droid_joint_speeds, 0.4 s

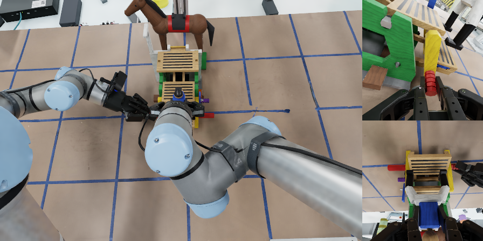R joints 127 -78 117 -167 -116 211, 487 11 209, 68 -3 -73, 4 100 0, 35. L joints -81 -124 -104 -83 36 107, 524 110 57, -25 -86 -45, -90 3 44, 20. Camera 175 -20 791, 40 4 -91, -2 -100 -5

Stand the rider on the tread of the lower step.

[0.00, 0.00, 0.01, -0.01, 0.00, 0.00, 1.00, 0.00, 0.00, 0.00, 0.00, 0.00, 0.00, 1.00]
